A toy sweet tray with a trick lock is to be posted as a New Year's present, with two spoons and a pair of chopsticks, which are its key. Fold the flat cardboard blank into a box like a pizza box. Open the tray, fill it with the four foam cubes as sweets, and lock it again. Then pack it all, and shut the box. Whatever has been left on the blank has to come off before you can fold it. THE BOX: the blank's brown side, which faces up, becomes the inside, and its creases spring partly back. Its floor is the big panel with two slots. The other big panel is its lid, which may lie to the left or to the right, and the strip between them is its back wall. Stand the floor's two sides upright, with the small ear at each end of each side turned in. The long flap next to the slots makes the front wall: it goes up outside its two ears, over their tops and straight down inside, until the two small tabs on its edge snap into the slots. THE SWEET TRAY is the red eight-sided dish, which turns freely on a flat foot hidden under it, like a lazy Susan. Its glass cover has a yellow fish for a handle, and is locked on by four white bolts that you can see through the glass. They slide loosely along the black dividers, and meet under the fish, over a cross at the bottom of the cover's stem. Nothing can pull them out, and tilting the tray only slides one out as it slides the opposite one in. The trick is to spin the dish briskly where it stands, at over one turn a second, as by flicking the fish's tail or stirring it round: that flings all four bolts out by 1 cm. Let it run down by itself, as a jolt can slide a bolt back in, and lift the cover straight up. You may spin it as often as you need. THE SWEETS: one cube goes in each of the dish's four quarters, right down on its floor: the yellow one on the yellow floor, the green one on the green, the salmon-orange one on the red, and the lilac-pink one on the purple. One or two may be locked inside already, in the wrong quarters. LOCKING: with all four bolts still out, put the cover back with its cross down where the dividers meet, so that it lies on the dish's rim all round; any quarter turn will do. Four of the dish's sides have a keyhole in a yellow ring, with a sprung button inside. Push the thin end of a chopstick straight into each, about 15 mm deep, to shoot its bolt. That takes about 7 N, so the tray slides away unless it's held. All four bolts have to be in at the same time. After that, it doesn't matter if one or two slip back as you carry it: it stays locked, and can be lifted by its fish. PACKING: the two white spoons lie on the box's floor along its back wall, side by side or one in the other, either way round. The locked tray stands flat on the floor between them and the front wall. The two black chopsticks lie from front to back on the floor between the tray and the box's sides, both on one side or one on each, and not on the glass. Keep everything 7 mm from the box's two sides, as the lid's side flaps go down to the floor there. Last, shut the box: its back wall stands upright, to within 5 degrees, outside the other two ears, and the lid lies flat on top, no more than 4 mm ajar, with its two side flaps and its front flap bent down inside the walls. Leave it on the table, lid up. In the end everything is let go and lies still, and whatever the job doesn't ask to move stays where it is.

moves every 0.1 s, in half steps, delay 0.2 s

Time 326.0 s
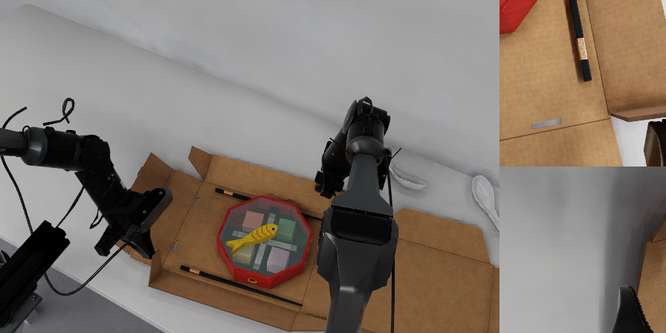C553 R536733420481597517466510406041 L454728377537587466450487414000

L494510496
L496508496
L496504496
L498502498
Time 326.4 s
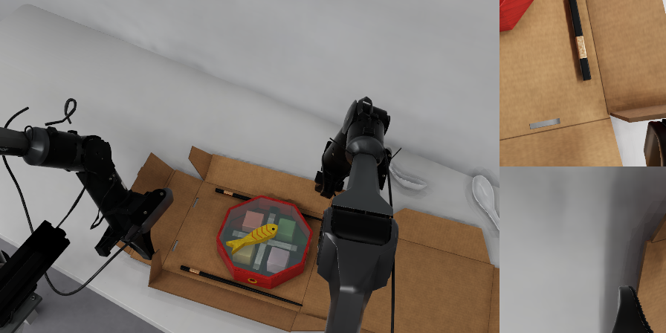C553 R536733420481597517466510406041 L454729376535587465450486415000

hold
hold
hold
hold
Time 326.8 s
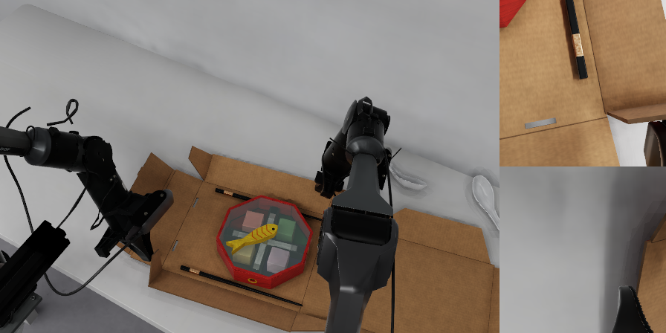C553 R536733420481597517466510406041 L454729376535587464450485415000

R496518500496500502500 L477482506502498500540
R494536500492500501500 L455464514502494500540
R494542500492500501500 L446456518502494500540
R494540500492500501500 L445470513504480500540
R492534499494498501500 L445486508506466502540
R491516491494498501500 L451498506508456503538
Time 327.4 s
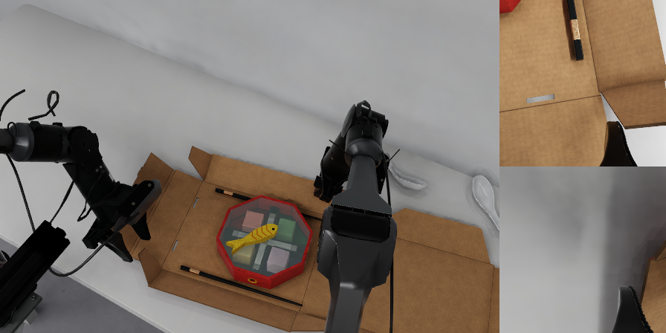C553 R536739420480597512466505406041 L447724379536587466453485413062

R488500479494498501500 L459506509510452503521
R482480470 L465510511512448503507
R481466462 L469510513514448503500
R478460456498498500500 L469510513512448503500
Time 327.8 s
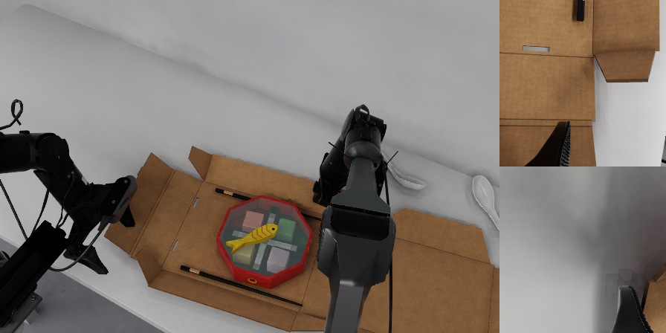C553 R535741418479597509466502406041 L440724378540589478476487404099

R474464452496498502500 L469510511512450501500
R479480464 L469512511514450501500
R484492477 L471514512514450501500
R485500485 L483532511512454499500
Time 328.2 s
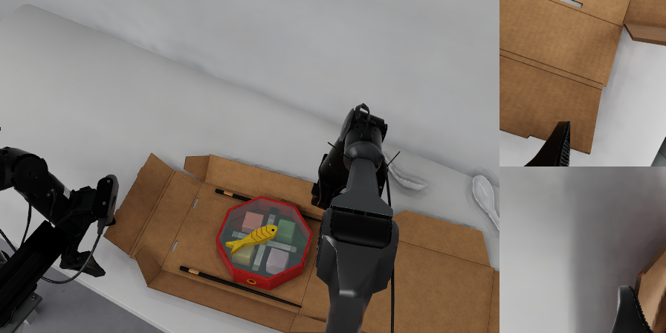C553 R533735413479597510466502406041 L434726379540591494504492400099

R487502487 L493548507510460497500
R487502489 L524530500508474495500
R487502489 L551506494507486493500
R489504491 L565478487504494494500
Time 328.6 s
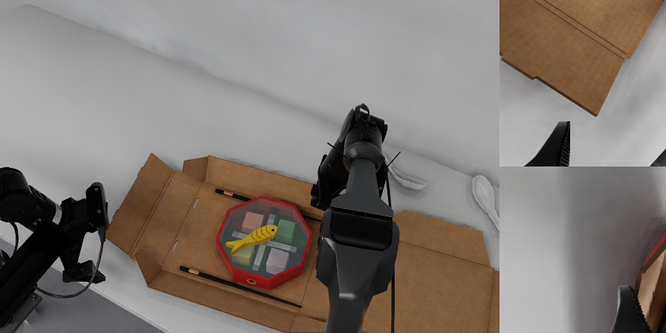C553 R533734412479597509466502406041 L432732379538592507525497403099

R491504493 L574456484503496492500
R496502496 L561458487503498492500
L560466483502498494500
L564474479502496496500
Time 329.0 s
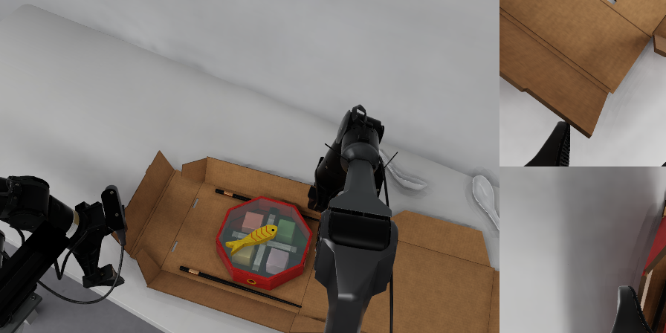C553 R532735411479597508467500406041 L440728377539592510529498404099

L531506485500486496500
L497536492500476496500
L478546498500478496500
L484550499500484496500
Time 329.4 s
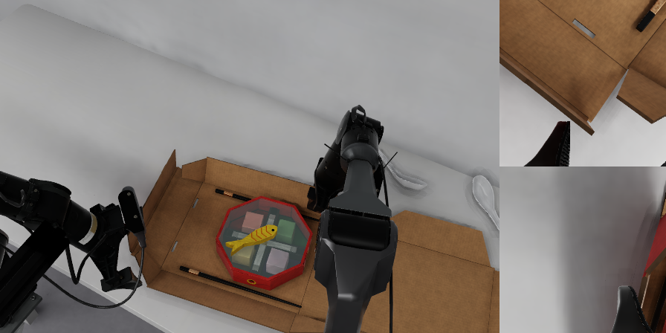C553 R532735411479597508467500405041 L446727374537592512533499406099

L498546498500492496500
L504542496498496496500
L506536495
L504530494498500496500
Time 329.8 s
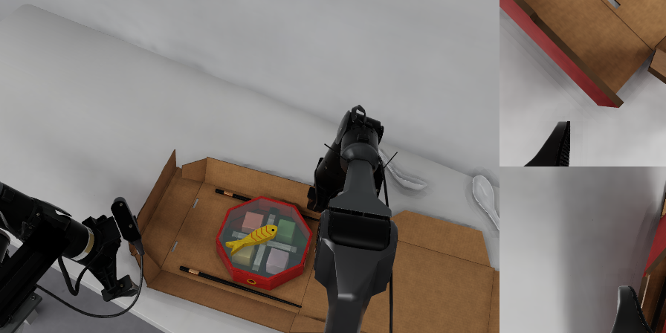C553 R532735411479597508467500405041 L443735375536592517543501410099

L504526494
L502522494
L500520494498500498500
L500520494
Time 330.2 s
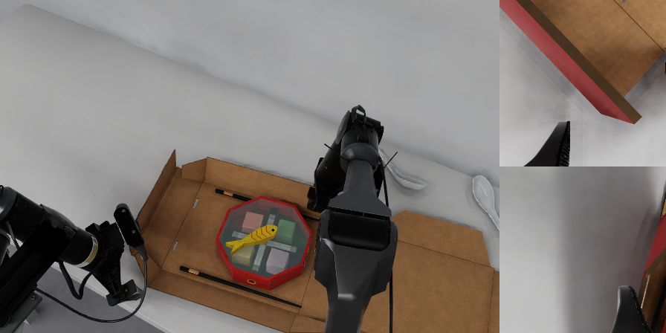C553 R532735411479597508467500405041 L444740375536591519544501410099

L499522494
L499516492
L497510492
L497506492
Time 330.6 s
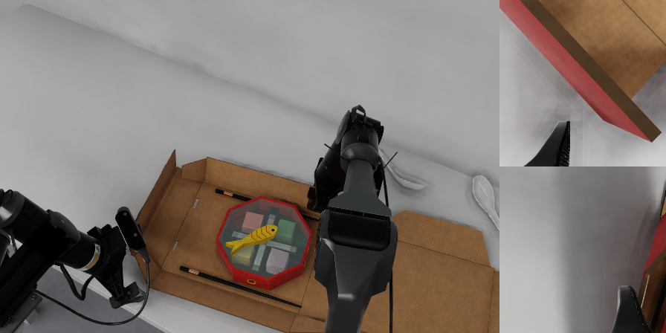C553 R532735411479597508467500405041 L445743375537591519545501411099

L497506492
L495506492
L495504494
L497504494
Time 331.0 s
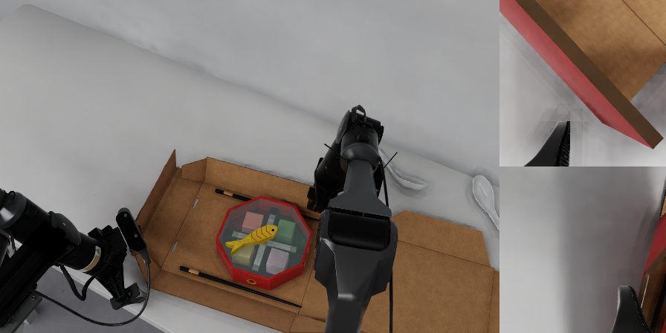C553 R532735411479597508467500405041 L445743375537591519545500411099

L498502496
hold
hold
hold
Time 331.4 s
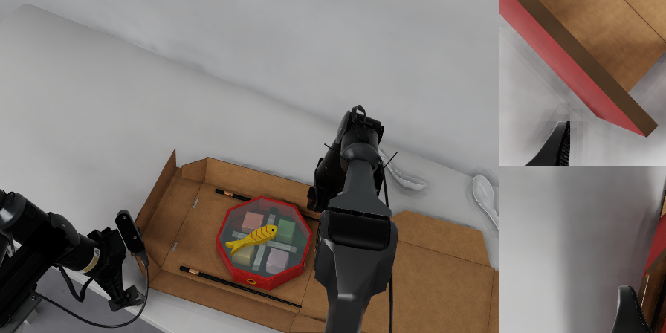C553 R532735411479597508467500405041 L444744374537591518544499410099

hold
R500496498500500500460
R498494496500500500460
R499496492498500500474 L512500505
R499500490498500500494 L521502508498504500500
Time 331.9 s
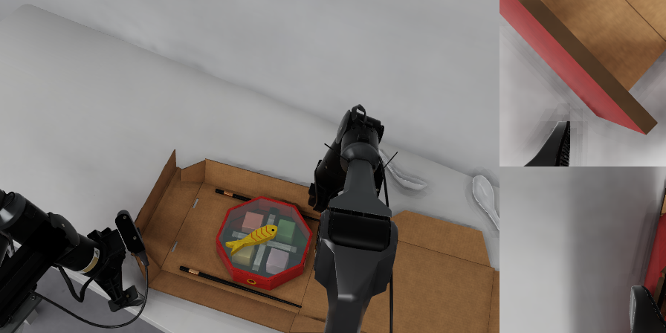C553 R532734411479597509467501405007 L444744374537591518544499410099

R502502496 L529492512
L533478515
L531470519
R504502502 L530466523
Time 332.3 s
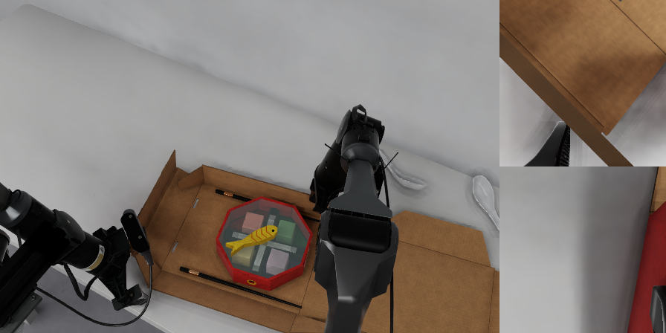C553 R531734409478597507466499406002 L447743375537592516541499409099

R502502502 L533464533500500496500
L543460540
L553456544500506494500
L558456545500510494500
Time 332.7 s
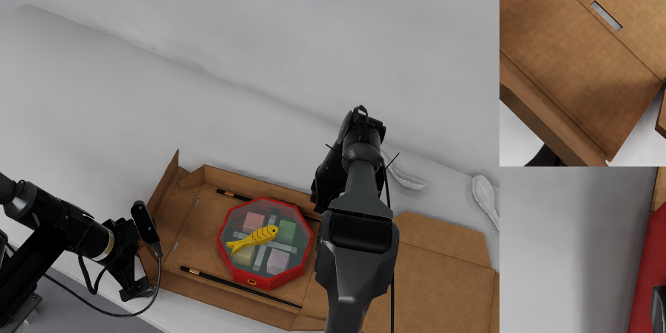C553 R532734409478597507466499406002 L450741378536592515540499408099

L563464533500514494500
L568470522501514492500
L567476512501512492500
L568480506501510490500
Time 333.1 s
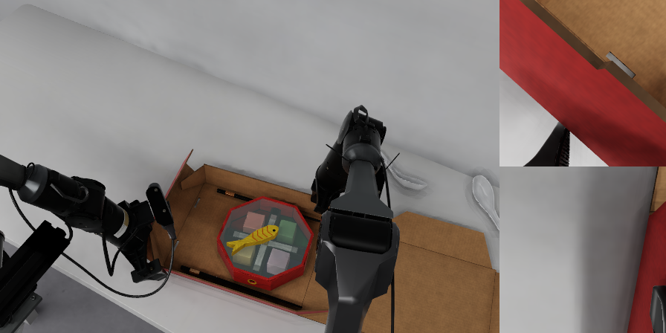C553 R532734409478597508466500406002 L456737384534593513535500406099

L552498502496502498500
L540512501496496504500
L530516502496492506500
L522516502496492506500
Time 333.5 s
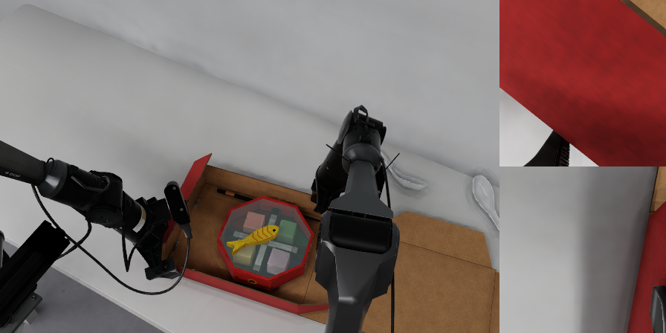C553 R532734409478597508466500406002 L462737384533594511531500405099

L518514501496492504500
L514512501496492504500
L512512501496490504500
L510512501496490506500
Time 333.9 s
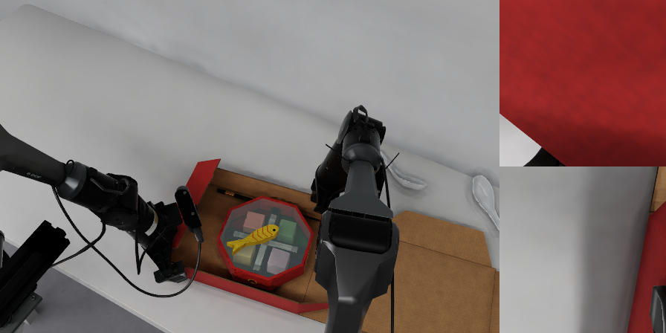C553 R532734409478597508466500406002 L464741384528596510533500406100

L510514501496490506500
L508512501496492506500
L508508501496494502500
L506502500498494500500
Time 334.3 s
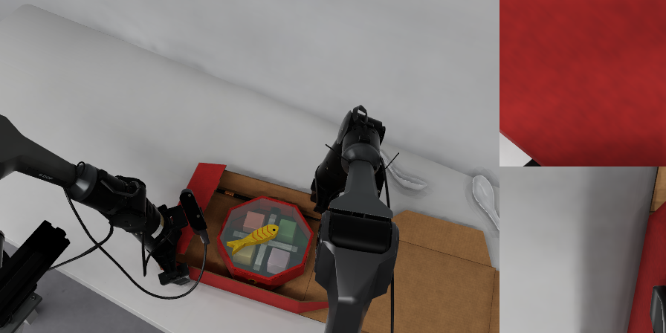C553 R532734410478597508466500406002 L465743384524597509536500407100

L506500500
L506500502
L506498502
L506498502
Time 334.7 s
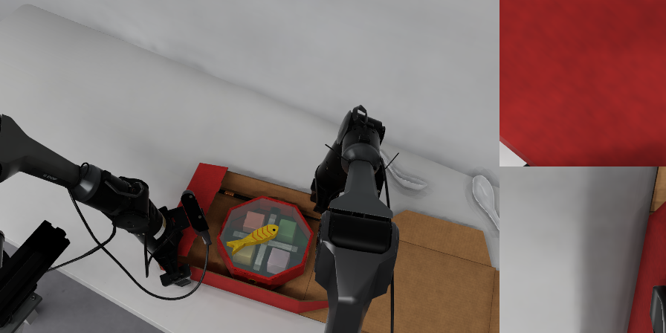C553 R532734410478597508466500406002 L465744384523597508537499407100

L506498500
L506498500
L504498500
L504498502
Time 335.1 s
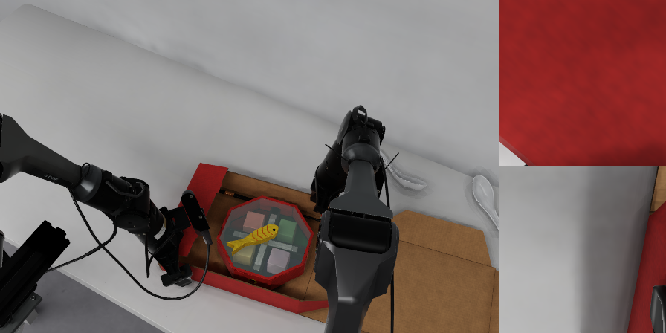C553 R532734410478597508466500406002 L465744384523597508538499407100

L504498500
L504498500
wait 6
R500500500500500500540
R500500500498500500540
R506500500500502500533
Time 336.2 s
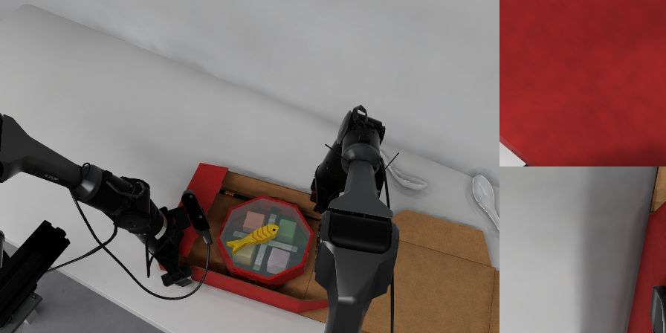C553 R531734409478597508468500405013 L465744384523597509538499408100

R516500503500508500513
R520500506502508500500
R516500505502508500500
R512500505502506500500
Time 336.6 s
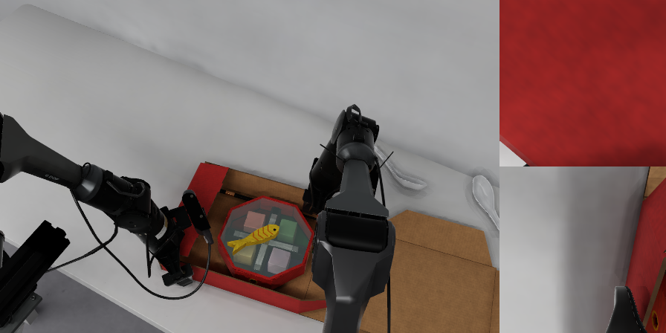C553 R529734409478597506470499405045 L465744384523597509538499408100

R508500505
R497462508510498497500
R487424507521492494500
R475422510523476490500
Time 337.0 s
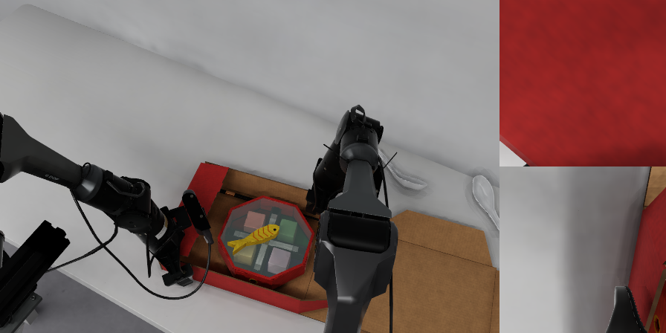C553 R531733409478597506469499405045 L465744384523597509538499408100

R461440511521464486500
R451470510515454483500
R449480512513450483500
R453480516514450481500
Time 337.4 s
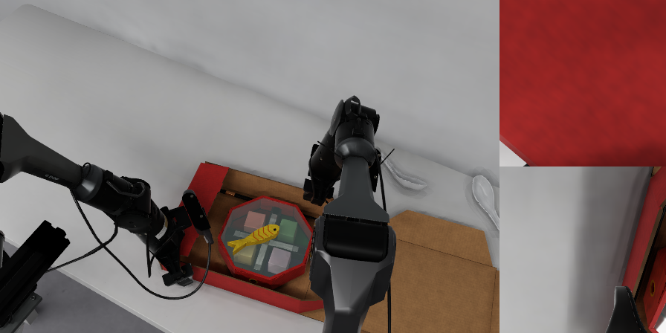C553 R526724410482597513482510402045 L465744384523597509538499408100

R455478516516450481500
R453480516513450483500
R453482514513450483500
R453482516513450483500
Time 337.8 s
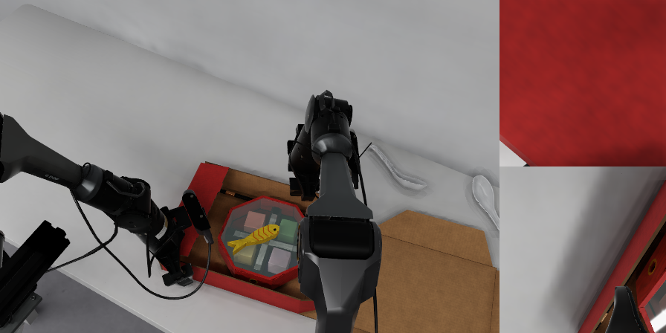C553 R520722412486598515505516401045 L465744384523597509538499408100

R453486512511450483500
R451488514511450483500
R449488512511450483500
R445490511512448481500
